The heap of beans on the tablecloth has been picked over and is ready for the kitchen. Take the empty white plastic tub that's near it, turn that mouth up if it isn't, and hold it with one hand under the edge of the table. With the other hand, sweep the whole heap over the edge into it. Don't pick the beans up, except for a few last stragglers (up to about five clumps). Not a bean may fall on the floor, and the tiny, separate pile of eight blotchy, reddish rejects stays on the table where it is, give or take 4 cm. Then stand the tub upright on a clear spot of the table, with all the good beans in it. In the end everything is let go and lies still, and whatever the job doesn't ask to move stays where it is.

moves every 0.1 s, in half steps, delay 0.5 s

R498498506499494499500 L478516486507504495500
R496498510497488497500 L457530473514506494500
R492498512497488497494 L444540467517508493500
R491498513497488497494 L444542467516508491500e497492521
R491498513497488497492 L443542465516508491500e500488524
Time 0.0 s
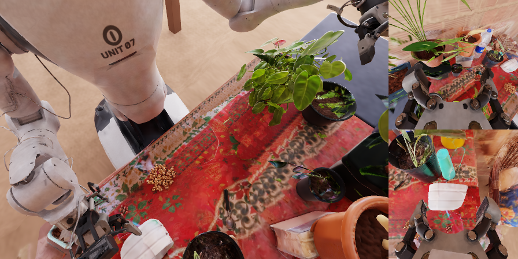C565 R455642230555560442427502432121e373634321 L600572319518526405402497481120e541608414

R491500513497488497500 L444544467518508492500
R491498513496486496494 L444542467518508492500
R491498513494486498500 L444540467518510492500
R491498513496488499495 L443540465518510492500
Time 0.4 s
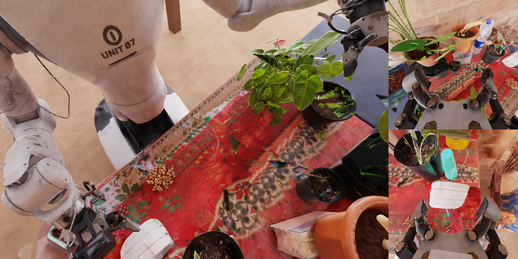C565 R455642231560558445431502428119e370634322 L593576315516532407401502484120e541608414

R494498513497488497500 L445536465516508491500
R492498512497488497495 L443536465516508491500e519476503
R491500513497488497500 L443536465515510492500e523472501
R491500513497486497494 L444536467516510491500
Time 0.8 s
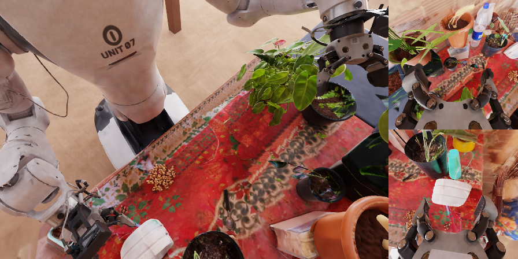C565 R453641234567555450440501420110e365632324 L581585307513543411401510490120e541606417

R491500513497486497500 L444536467515508492500
R491500510497488497494 L443534465515510492500
R492502512497488497500 L441534464515510492500
R492502512497488497495 L443530465512510492500e528480466
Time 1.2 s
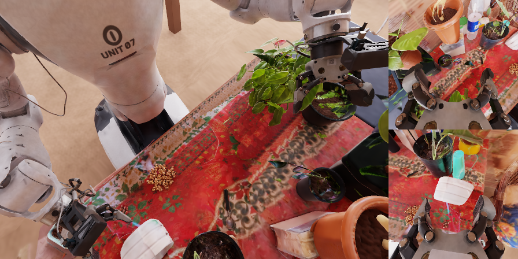C565 R452640237573552455447500415104e361630325 L570593300511552415401516497120e544603417

R489502512497488497500 L440528465512510492500e523482462
R489500512497486497494 L443528465512510492500
R491500513497486497500 L440526463511512494500
R492500512497488497494 L438526461511512496500
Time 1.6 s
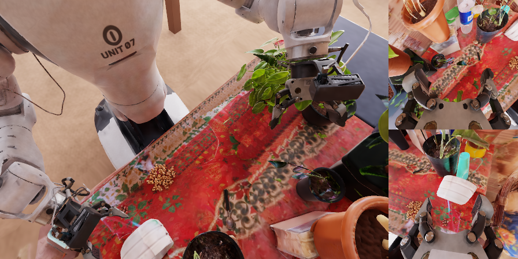C565 R451640240578549461456499410098e357628326 L560601294509561421402522505120e549600413

R492500512497488497500 L441526461511510496500e513494440
R492500512497488497495 L441526461510510495500e513488440
R492500512497488497500 L442524462511510494500
R491500513497488497495 L438524461510510495500
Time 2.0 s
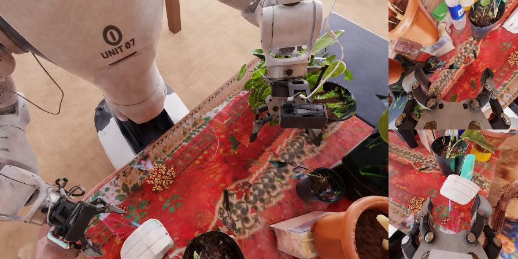C565 R450639243583546468465498406092e354626326 L548607287508567427404526514120e552598404

R491500513497486497500e468478485 L439522460508510497500e500492436
R492500512499486499494e462472480 L438524461510512498500e503482439
R491504513497486500500 L442522462508512497500
R492502515496488499494 L440522463508510497500
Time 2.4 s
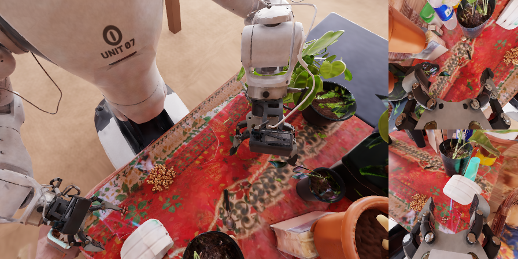C565 R449639245586543474474496404086e351624325 L537613280505573432406528522120e554598392

R491502513497488497500e468472482 L440522463508510497500
R492500512497486497495e459462474 L438520461508512499500e495476437
R491506513497486500500 L441520461508512499500e498466439
R492504515497486500495 L445518459507510495500
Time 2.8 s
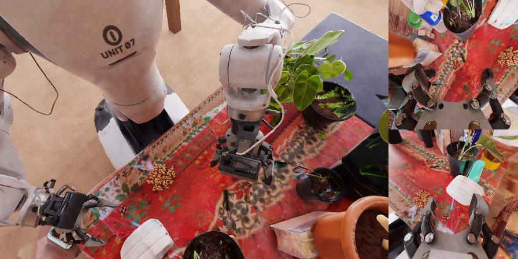C565 R448638248590541482483494402080e346621323 L525618272502577436409528531120e553597379

R491502513497488497500e472466478 L439518460507510498500
R491498510497488497494e466458472 L440520463507510498500
R491506516497486500500 L441518461507512498500e481472443
R492504515496486499494 L440520463506512500500e481464443
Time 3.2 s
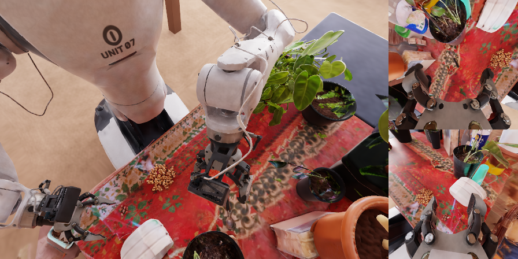C565 R446637251592538490492492401074e340616320 L512623265498581441412526540120e550597367

R494502513497486497500e479468476 L445516459505510497500
R492498512497488497494e473456468 L442518462507510498500
R490504515497486500500 L440518463507512498500
R491504516499486499495 L440520463507512498500e461474447
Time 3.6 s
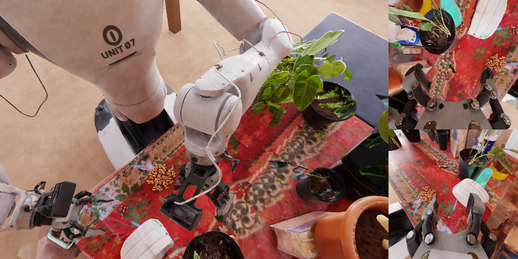C565 R445637253593536497501489401068e336610316 L500627258495584446415525547120e545594355

R492502512497488497500e487470475 L440518463507510501500e459468447
R494500510497488497495e483460468 L445516459507510498500
R491504516497486500500 L444518461507510498500
R491504516496486499494 L442526462507510498500
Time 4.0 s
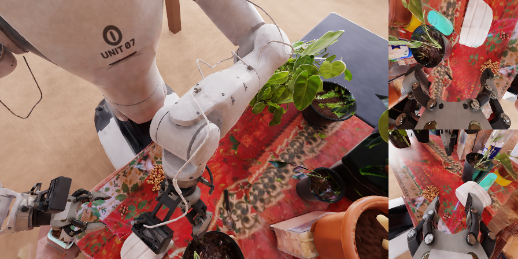C565 R444636256594534506511486402062e333605312 L489630250491586450420524555120e539590344

R494500513497486497500e491466471 L445532465507512498500
R498500506499492499500e487454464 L468520479504506498500
R493506507499492501500 L484526485503504500500
R492506512499492499500 L488538487503506500500e481492488
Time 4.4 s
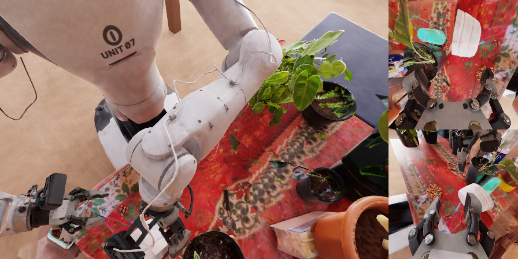C565 R443636258594532512518484403057e331601308 L478634244488588455424521561120e532586335

R495502509499492499500e493462472 L487544491504506498500e477494487
R499500504e492450464 L497522495
R495504506500494503494 L498518496501502499500
R495504509500496500493 L499522499
